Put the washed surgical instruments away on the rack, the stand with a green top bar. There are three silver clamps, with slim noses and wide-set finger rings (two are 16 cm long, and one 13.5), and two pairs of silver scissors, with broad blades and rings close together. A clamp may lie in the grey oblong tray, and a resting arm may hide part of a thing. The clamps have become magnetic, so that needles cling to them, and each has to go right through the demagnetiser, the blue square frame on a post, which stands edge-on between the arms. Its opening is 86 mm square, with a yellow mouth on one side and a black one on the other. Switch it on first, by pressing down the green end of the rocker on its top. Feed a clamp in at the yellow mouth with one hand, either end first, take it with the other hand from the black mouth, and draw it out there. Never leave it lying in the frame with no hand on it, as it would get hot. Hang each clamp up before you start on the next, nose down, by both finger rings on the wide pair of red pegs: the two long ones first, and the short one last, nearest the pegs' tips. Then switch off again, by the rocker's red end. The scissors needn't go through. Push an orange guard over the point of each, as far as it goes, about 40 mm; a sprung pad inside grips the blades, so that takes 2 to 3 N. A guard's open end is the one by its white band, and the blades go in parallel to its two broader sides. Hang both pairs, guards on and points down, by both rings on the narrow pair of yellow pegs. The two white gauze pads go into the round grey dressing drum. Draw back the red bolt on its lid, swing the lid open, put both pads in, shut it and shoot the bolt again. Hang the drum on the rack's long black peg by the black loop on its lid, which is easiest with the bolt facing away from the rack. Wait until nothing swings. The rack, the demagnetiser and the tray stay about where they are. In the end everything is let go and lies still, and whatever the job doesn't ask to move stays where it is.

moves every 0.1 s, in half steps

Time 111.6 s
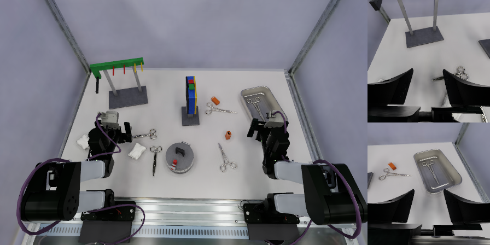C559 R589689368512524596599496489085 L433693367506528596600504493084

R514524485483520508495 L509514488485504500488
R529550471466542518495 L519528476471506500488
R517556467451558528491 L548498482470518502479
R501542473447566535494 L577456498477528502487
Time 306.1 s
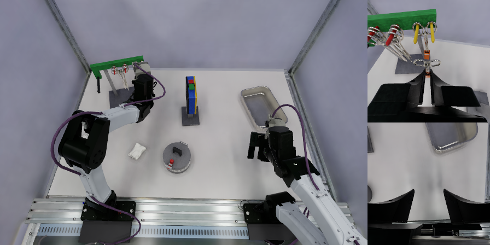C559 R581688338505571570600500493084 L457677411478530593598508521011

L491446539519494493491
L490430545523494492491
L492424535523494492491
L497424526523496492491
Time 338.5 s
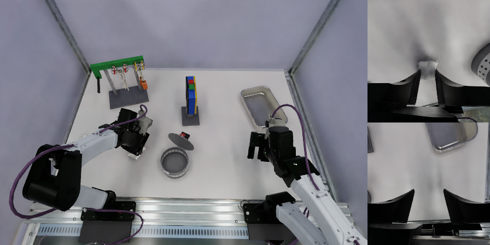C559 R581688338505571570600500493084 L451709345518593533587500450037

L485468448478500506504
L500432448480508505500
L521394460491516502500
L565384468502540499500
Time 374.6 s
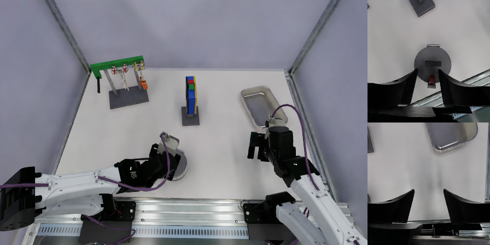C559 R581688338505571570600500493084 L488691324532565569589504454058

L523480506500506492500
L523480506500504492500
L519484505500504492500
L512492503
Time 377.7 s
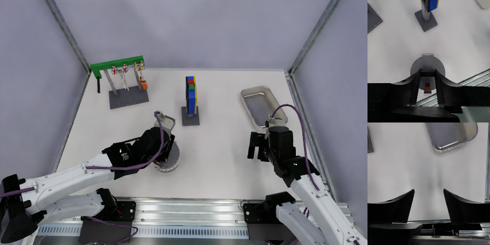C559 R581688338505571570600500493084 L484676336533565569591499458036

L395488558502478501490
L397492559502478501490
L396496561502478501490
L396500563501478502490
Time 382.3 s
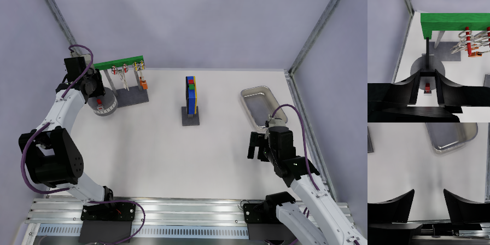C559 R581688338505571570600500493084 L410666397481563575597501524036

L484506560
L486524542
L490532528498498499490
L495530517
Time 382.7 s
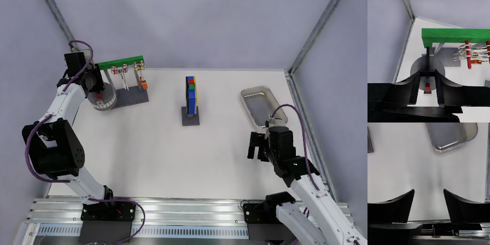C559 R581688338505571570600500493084 L408667403481561576597500524036

L499526512
L498522508
L498518506
L498518506
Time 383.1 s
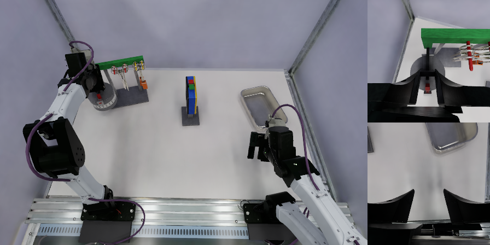C559 R581688338505571570600500493084 L408668404481562576597500524036

L498518506
L499514504
L499506502
hold
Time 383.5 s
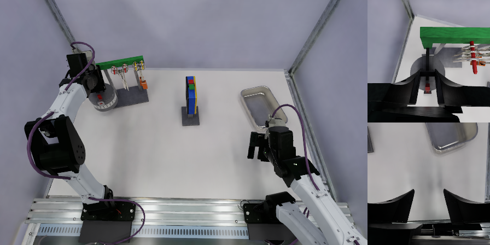C559 R581688338505571570600500493084 L408670405481562576597500524036

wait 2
L501500498498500499519
L501502498498502499519
L501500498498502499519
L502512492
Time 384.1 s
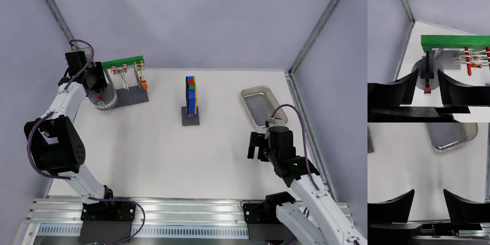C559 R581688338505571570600500493084 L408667406480559578597500524054

L502524484490500497500
L502524484490500497500
L502526484490500497500
L507516469484500498500
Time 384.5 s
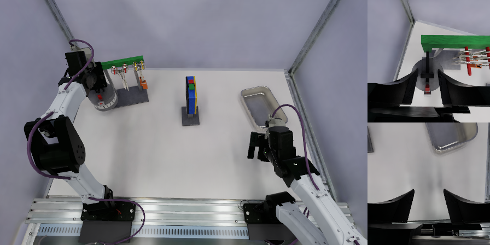C559 R581688338505571570600500493084 L408667406480560578597500524054

L508506455480500497500
L511484445482500497500
L511454443490500497500
L520418420500498500517
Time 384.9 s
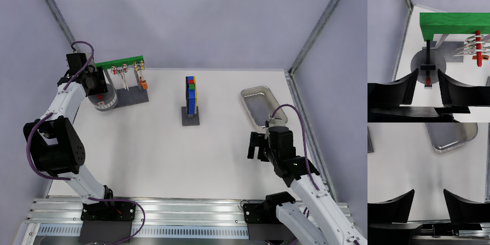C559 R581688338505571570600500493084 L409670399482569570597501524056

L524394399508498502517
L531396380510498503526
L533426364506498502514
L532466384498498499510
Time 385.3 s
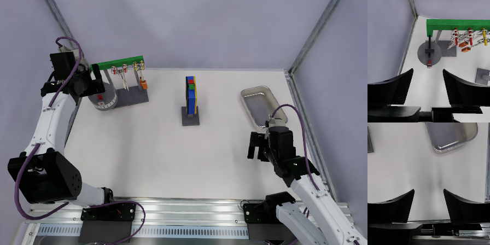C559 R581688338505571570600500493084 L412651383481561577597500524083

L529492408494500498500
L523504440494500498500
L517508455494498498500
L512510470
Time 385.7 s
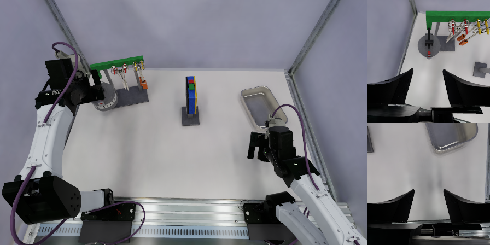C559 R581688338505571570600500493084 L415648375481561577597500523083

L510510480
L508512486
L508514488
L508512488
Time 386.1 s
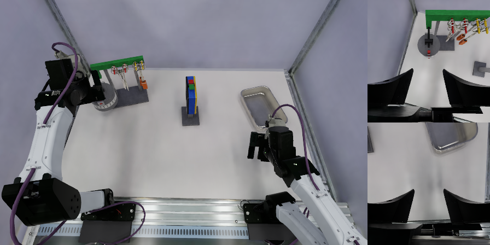C559 R581688338505571570600500493084 L415648374481561577597500523083

L505512489
L505510489
L502504492
hold
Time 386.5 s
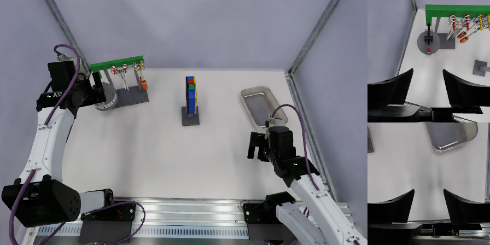C559 R581688338505571570600500493084 L416650373481563576597500524083

hold
hold
hold
hold
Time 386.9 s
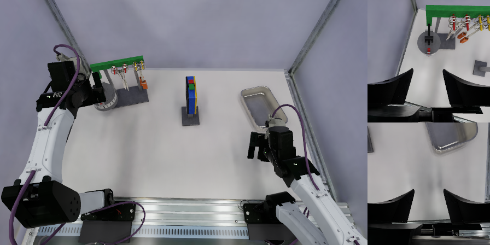C559 R581688338505571570600500493084 L416649373480563576597500525083

hold
hold
hold
hold
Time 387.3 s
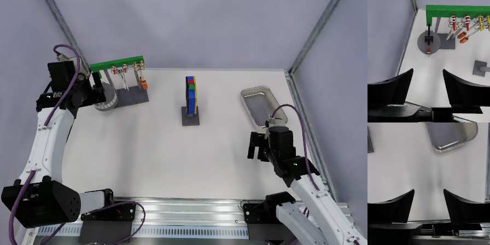C559 R581688338505571570600500493084 L416649373480563576597500525083

hold
hold
hold
hold
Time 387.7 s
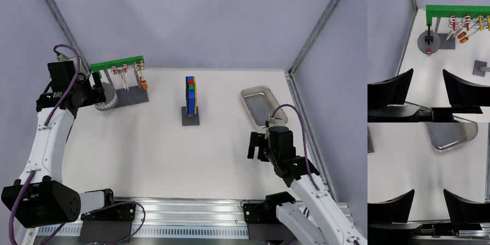C559 R581688338505571570600500493084 L416649373480563576597500525083

hold
hold
hold
hold
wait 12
done
